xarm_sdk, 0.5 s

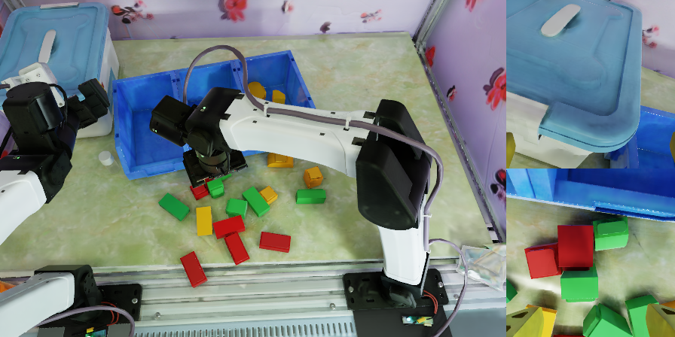R 239 46 101, 26 5 -96, 36 -93 5, 58. L 368 334 198, 92 22 -33, 30 -93 22, 93. Camera -106 -15 707, 50 -2 -87, -5 -100 0
right.set_servo_cartesian([239.4, 46.1, 101.0, 177.3, -15.2, 21.7])
right.set_gripper_position(534)
left.set_servo_cartesian([368.3, 334.5, 197.9, 145.9, -66.3, 50.0])
left.set_gripper_position(850)

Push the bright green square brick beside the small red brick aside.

right.set_servo_cartesian([226.7, 53.1, 88.6, 179.1, -15.4, 20.7])
right.set_gripper_position(538)
